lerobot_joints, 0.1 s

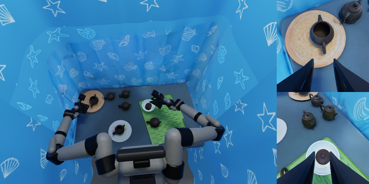R joints -35 65 -54 -108 42 10 -25, 466 -120 160, 38 70 -61, 88 -48 0, 27. L joints -10 73 -18 -99 52 28 -22, 484 402 113, 58 -25 -77, -39 -92 1, 37. Camera -96 5 1268, 51 -2 -86, -7 -100 -2
{"right_j1.pos": -35.1, "right_j2.pos": 64.7, "right_j3.pos": -54.4, "right_j4.pos": -107.9, "right_j5.pos": 42.3, "right_j6.pos": 9.9, "right_j7.pos": -25.2, "right_grip.pos": 30, "left_j1.pos": -10.4, "left_j2.pos": 73.5, "left_j3.pos": -17.7, "left_j4.pos": -99.2, "left_j5.pos": 51.7, "left_j6.pos": 27.7, "left_j7.pos": -22.0, "left_grip.pos": 41}

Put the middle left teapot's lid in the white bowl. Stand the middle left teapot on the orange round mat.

{"done": true}
